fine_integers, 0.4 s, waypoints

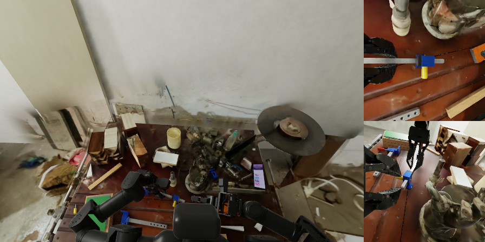R 306 -16 144, 32 70 -64, 14 -70 -70, 26. L 348 166 62, -2 -37 -93, -97 24 -7, 12. Camera -92 34 1226, 68 4 -74, 7 -100 1
30622,-1645,14382,-23094,-93,-4493,2629,34791,16554,6244,17447,-22672,4196,1209

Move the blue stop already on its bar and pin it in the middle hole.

30622,-1645,14382,-23083,-114,-4489,2776,35084,17377,6275,16038,-23323,3528,0
